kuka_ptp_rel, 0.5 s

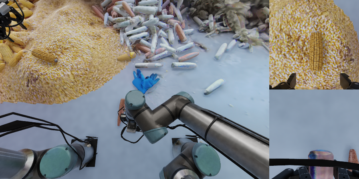R joints 124 -98 138 -123 -83 43, 164 1 58, -16 3 -99, 18 98 0, 46. L joints 102 -74 72 -90 -87 -58, 575 579 321, 2 7 -100, -94 34 1, 88. Camera 93 0 753, 38 -2 -93, -1 -100 1

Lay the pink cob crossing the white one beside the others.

R: PTP_REL {A1 0.39, A2 2.13, A3 1.03, A4 -3.35, A5 -0.64, A6 0.46}
R: GRIP(5.5)
L: GRIP(87.2)
